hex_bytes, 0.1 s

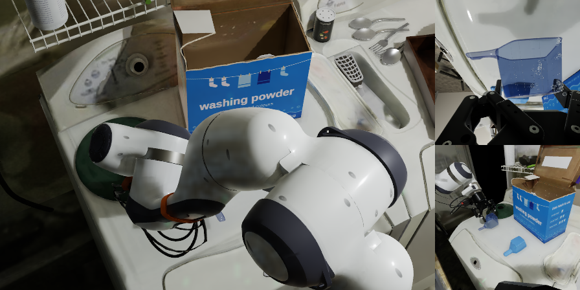R -13 1103 683, 55 79 28, -43 -2 90, 75. Camera 1193, 0 82 57, 100 0 0

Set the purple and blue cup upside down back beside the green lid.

81380A84A7E875781B991
